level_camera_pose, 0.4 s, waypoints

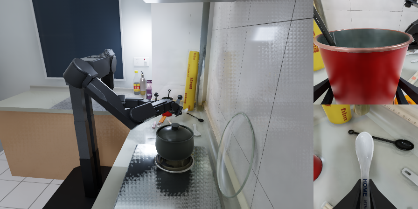R 170 542 1296, 52 64 57, 73 2 -68, 12. L 78 545 1443, 93 0 -36, -36 0 -93, 85. Camera 614, 0 34 94, 100 0 0
R542636574552564557573502432012 L520636611593500464464500407085

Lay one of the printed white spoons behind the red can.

R543643581545564562581500441000 L520636611593500464464500407077
